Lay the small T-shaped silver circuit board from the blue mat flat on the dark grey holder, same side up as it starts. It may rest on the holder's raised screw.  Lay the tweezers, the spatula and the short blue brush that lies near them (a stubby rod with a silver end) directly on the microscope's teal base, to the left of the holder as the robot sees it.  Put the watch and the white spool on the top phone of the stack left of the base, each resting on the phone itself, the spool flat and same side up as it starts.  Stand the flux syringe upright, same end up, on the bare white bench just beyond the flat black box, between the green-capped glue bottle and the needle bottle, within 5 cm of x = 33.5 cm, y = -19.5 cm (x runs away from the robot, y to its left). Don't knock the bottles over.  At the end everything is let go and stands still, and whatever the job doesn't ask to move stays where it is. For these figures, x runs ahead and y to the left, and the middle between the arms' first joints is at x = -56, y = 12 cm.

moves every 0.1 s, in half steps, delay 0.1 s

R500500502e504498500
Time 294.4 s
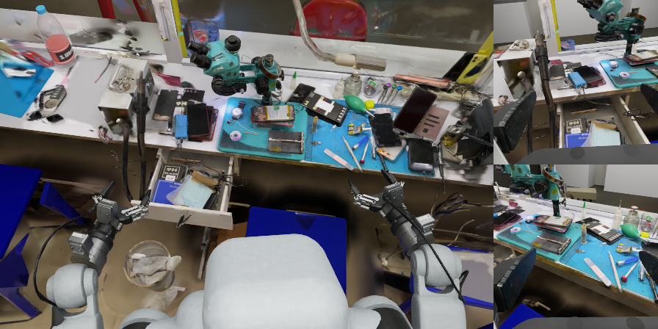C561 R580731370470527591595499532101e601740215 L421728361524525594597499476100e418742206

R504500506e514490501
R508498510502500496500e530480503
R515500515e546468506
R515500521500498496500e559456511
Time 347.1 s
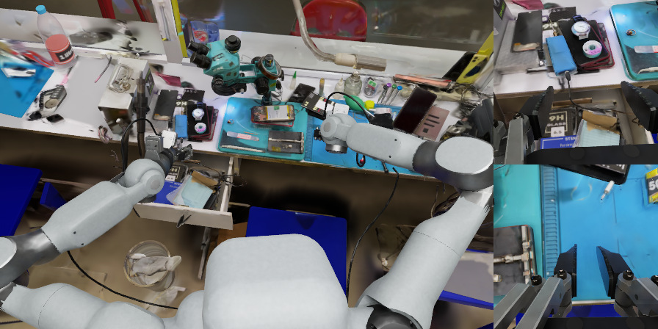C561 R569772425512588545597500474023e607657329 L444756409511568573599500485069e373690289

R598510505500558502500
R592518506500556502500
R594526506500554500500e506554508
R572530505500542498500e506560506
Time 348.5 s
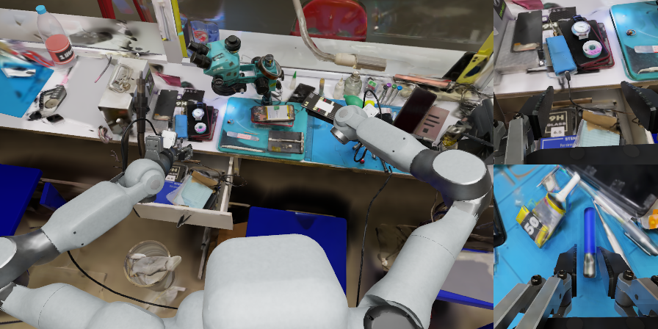C561 R600782427535588531565500424023e611674330 L444756409511568573599500485069e373690289

R504516500500500500477e514540491
R500510496500502502477
R500500500500500500487
R502500500500500500489
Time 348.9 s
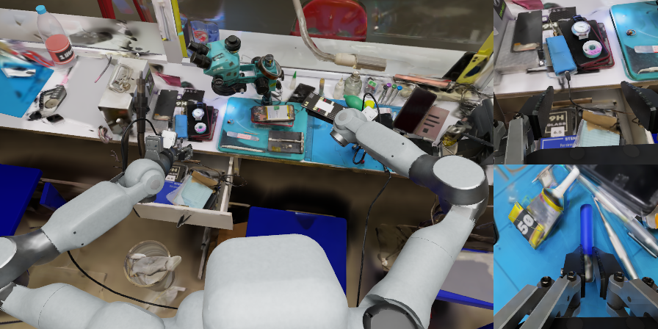C561 R600783427536588531566500425013e612678329 L444756409511568573599500485069e373690289

R502502498500500500489
R502502498500500500489
R502482500
R500462500
R498450502
R496450502e519510483
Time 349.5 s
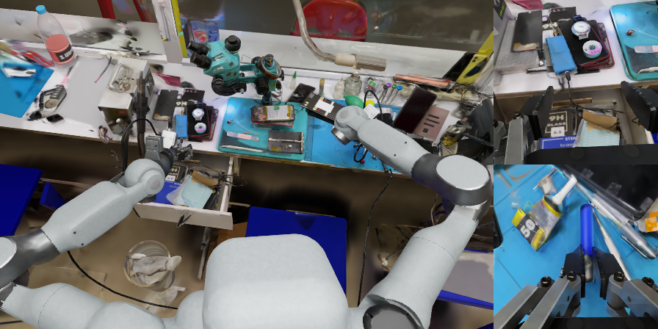C561 R601778427536588531566500424013e613677328 L444756409511568573599500485069e373690289

R498470502e515518487
R494494500
R498504496
hold
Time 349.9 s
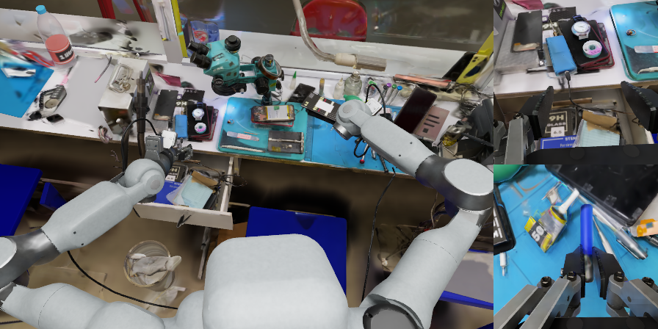C561 R601774427536588531566500425013e615678326 L444756409511568573599500485069e373690289

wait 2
R480496501500488500490
R460492502500478500490
R430488503500462500490
R410488502500450500490e513506487
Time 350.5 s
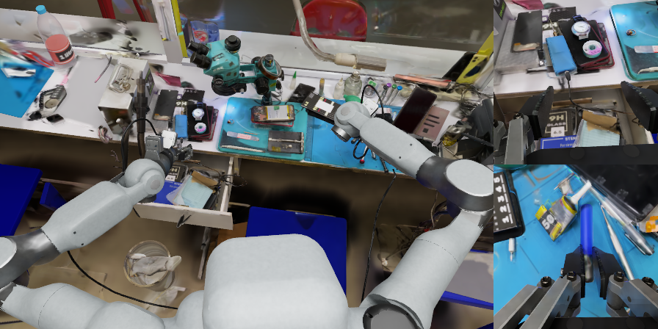C561 R595773427532588535574500433013e616678326 L444756409511568573599500485069e373690289

R398492499500444500490e512508489
R390498499500444502490
R392500499500444502490
R396500501500444500490
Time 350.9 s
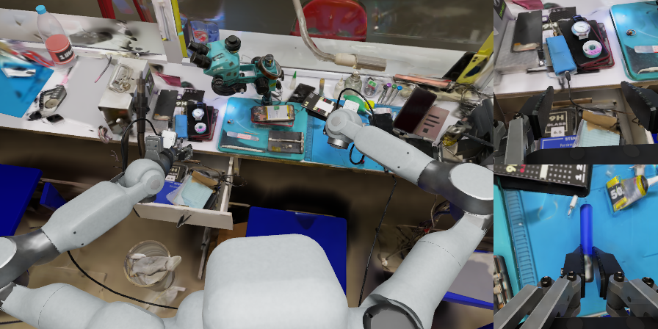C561 R572772428513588546596500472013e617678325 L444756409511568573599500485069e373690289

R396500501500444500490
R394500501498444500490
R398500501500444500490
R400498503500446500490e465468526
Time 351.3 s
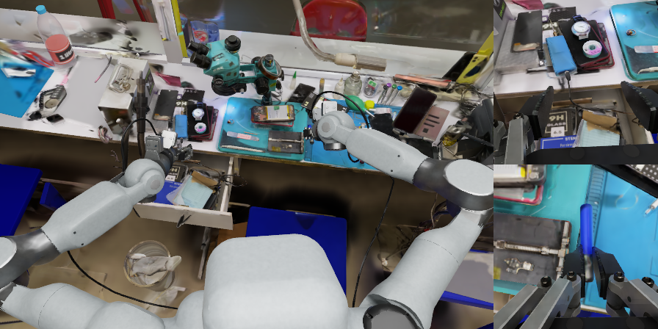C561 R549772428493588547599500514013e613675328 L444756409511568573599500485069e373690289

R402500501500446500490e453458532
R404496507502444498490
R410500506500446498490
R406500506500448498490e426464540
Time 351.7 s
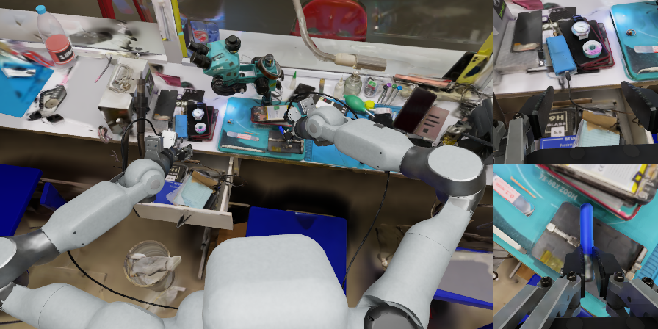C561 R527772427474588539584501554013e603670334 L444756409511568573599500485069e373690289

R406498506500448498490e412456542
R410496510502446496490
R413498514504446498490
R408500512502446500490
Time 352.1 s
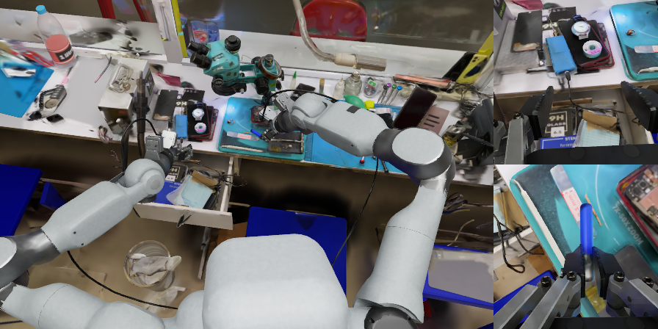C561 R506772427460588526555501583013e586666342 L444756409511568573599500485069e373690289

R416510510500452498490e389512531
R423514516502458498490e389526525
R455532514504474498490
R481546513502490500490
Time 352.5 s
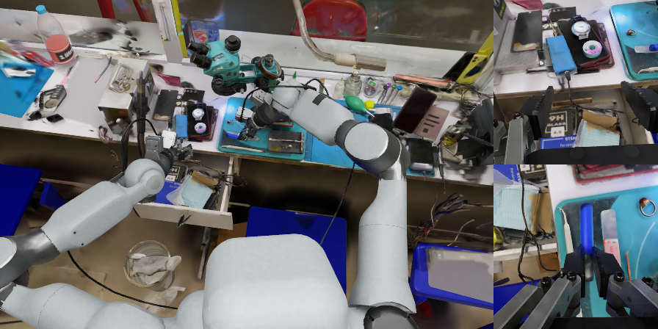C561 R489774427454588513527500596013e568671347 L444756409511568573599500485069e373690289

R498544504
R498530502
R500512504
hold
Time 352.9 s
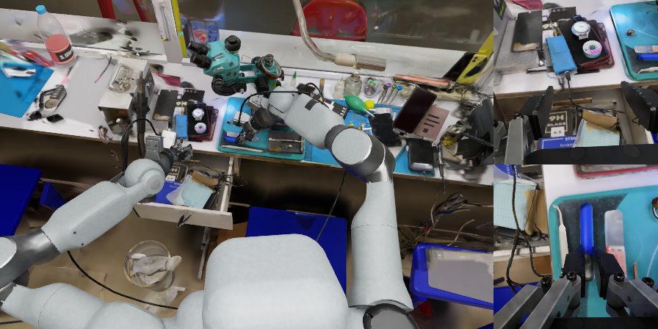C561 R489781428454588512526501596013e564676348 L444756409511568573599500485069e373690289

hold
hold
hold
hold
R500500500500500500514
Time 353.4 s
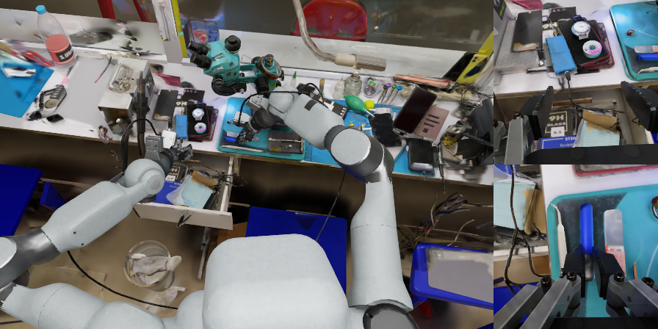C561 R489781428454588512526501597013e564676348 L444756409511568573599500485069e373690289

R500500500500500500511
R500500500500500500508
hold
hold
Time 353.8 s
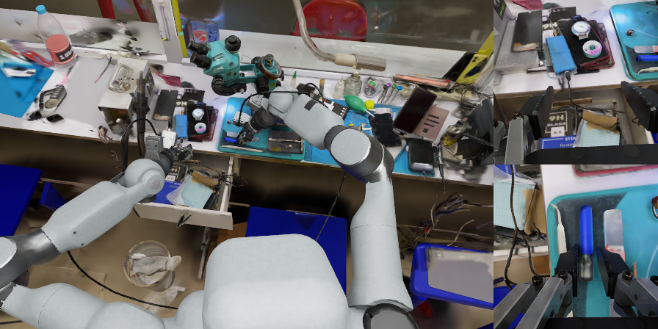C561 R489781428454588512526501597022e565675348 L444756409511568573599500485069e373690289

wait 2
R504476498502508502500
R506454498502514506500
R523432475505524514505
R538424454507534518505
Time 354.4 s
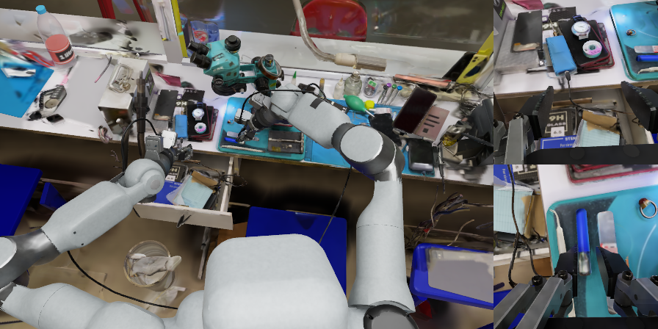C561 R492773429452585521538498593023e576670344 L444756409511568573599500485069e373690289

R554438407505536518514
R556450381507534520511
R558462369507532518517
R556464377509532516511
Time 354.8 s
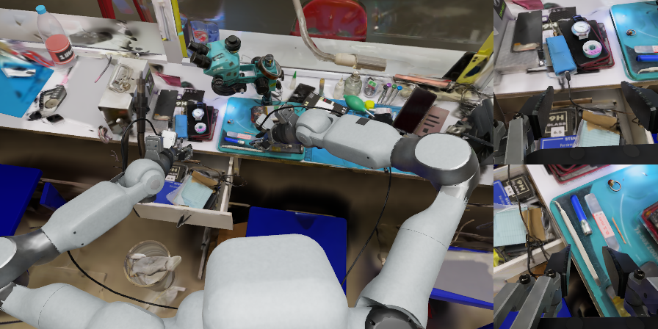C561 R508763413452577541564498577039e605663331 L444756409511568573599500485069e373690289

R533468402509524514511
R523480427504516510506
R508490462500506504500e521494475
R501496486e504490494
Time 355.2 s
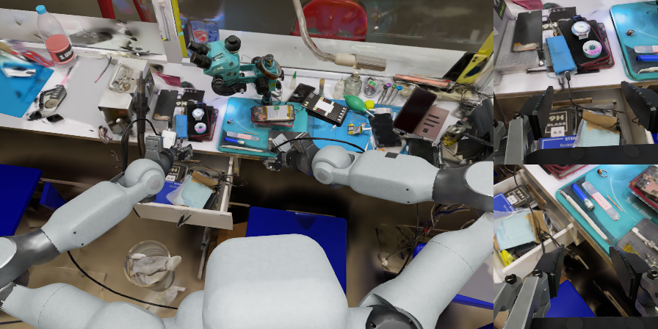C561 R514758399453572551573500568050e620663319 L444756409511568573599500485069e373690289

hold
hold
hold
hold
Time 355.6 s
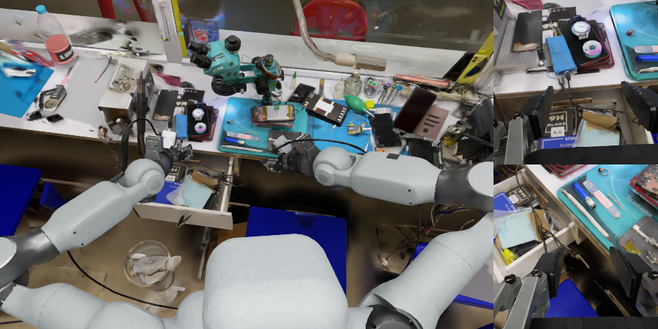C561 R514758399453572551573500568050e620662319 L444756409511568573599500485069e373690289

hold
hold
hold
hold
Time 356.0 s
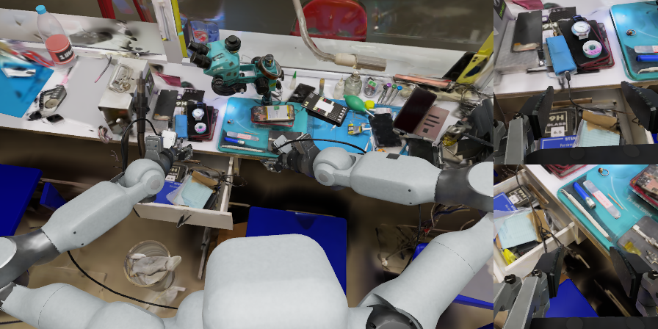C561 R514758399453572551573500568050e620662319 L444756409511568573599500485069e373690289

hold
hold
hold
hold
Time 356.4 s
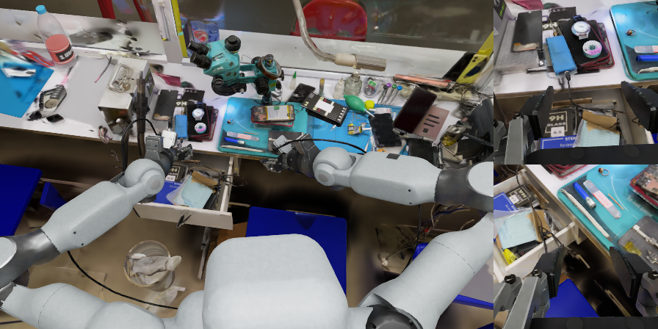C561 R514758399453572551573500568050e620662319 L444756409511568573599500485069e373690289

hold
